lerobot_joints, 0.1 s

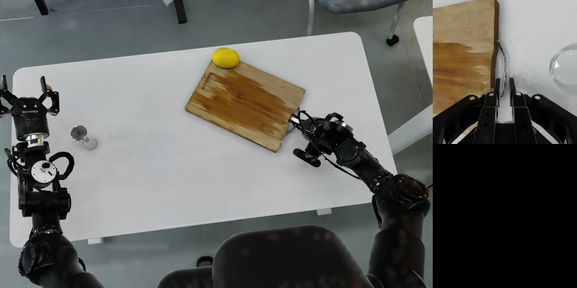R joints 45 -21 25 50 128 -18 33, 479 -258 35, 44 12 -89, -49 -80 -35, 15. L joints -37 26 -62 -31 -19 -27 -9, 602 486 300, 99 14 9, -17 80 58, 87. Camera 98 48 1206, 29 -3 -96, -11 -99 0
{"right_j1.pos": 45.3, "right_j2.pos": -20.8, "right_j3.pos": 25.4, "right_j4.pos": 50.3, "right_j5.pos": 127.9, "right_j6.pos": -17.8, "right_j7.pos": 33.1, "right_grip.pos": 18, "left_j1.pos": -36.8, "left_j2.pos": 26.3, "left_j3.pos": -62.3, "left_j4.pos": -30.7, "left_j5.pos": -19.0, "left_j6.pos": -26.7, "left_j7.pos": -9.4, "left_grip.pos": 100}

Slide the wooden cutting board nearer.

{"right_j1.pos": 45.6, "right_j2.pos": -19.6, "right_j3.pos": 25.3, "right_j4.pos": 48.0, "right_j5.pos": 127.4, "right_j6.pos": -18.2, "right_j7.pos": 32.0, "right_grip.pos": 18, "left_j1.pos": -36.8, "left_j2.pos": 26.3, "left_j3.pos": -62.3, "left_j4.pos": -30.7, "left_j5.pos": -19.0, "left_j6.pos": -26.7, "left_j7.pos": -9.4, "left_grip.pos": 100}
